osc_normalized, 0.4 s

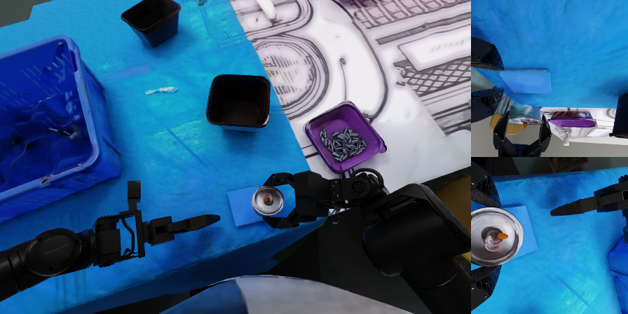R 222 1 67, 0 70 -71, 100 0 0, 76. L 170 132 51, 27 -84 -47, 14 -45 88, 24. Camera 145 40 649, 32 7 -94, 5 -100 -6

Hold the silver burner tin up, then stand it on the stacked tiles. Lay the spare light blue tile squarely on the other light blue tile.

[-0.022, 0.140, -0.037, 0.000, 0.000, 0.000, 0.25, 0.000, 0.000, 0.000, 0.000, 0.000, 0.000, 0.45]
